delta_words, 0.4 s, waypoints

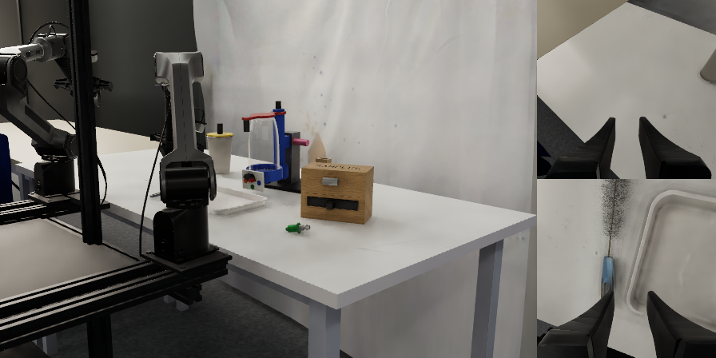R -241 268 1429, -6 99 16, 85 13 -52, 33. L -501 103 1589, 11 67 73, 98 3 -17, 25. Camera 349, 0 20 98, 100 0 0

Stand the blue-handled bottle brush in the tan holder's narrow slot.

R left 12 down 11 away 20 tipaway 2 cw 3 tipright 1 close 1 L down 4 near 2 tipnear 1 open 1
